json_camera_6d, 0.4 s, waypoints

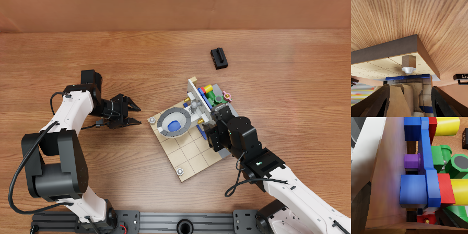R 118 19 801, -38 -42 82, 87 -45 17, 56. L -129 -2 849, 70 19 69, -8 -94 34, 46. Camera 888, 0 -36 -93
{"right": {"position": [0.118, 0.019, 0.801], "rotation": [-0.300, -0.783, -0.544, 0.874, -0.455, 0.173], "gripper": 0.056}, "left": {"position": [-0.129, -0.002, 0.849], "rotation": [-0.710, 0.293, 0.640, -0.081, -0.937, 0.339], "gripper": 0.046}}

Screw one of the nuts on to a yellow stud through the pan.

{"right": {"position": [0.118, 0.019, 0.801], "rotation": [-0.300, -0.784, -0.544, 0.874, -0.455, 0.173], "gripper": 0.050}, "left": {"position": [-0.097, 0.009, 0.881], "rotation": [-0.692, 0.320, 0.647, -0.110, -0.932, 0.344], "gripper": 0.050}}
